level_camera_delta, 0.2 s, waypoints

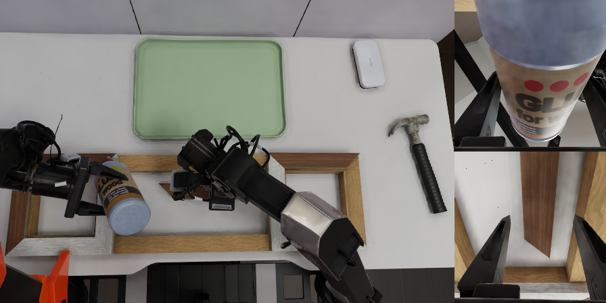R 21 811 95, -12 99 0, 1 0 100, 57. L -170 705 69, 91 39 -16, 35 -49 80, 70. Camera 873, 5 98 22, 100 -6 0

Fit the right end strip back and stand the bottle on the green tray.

R497506499500500500499 L500502499498500500477
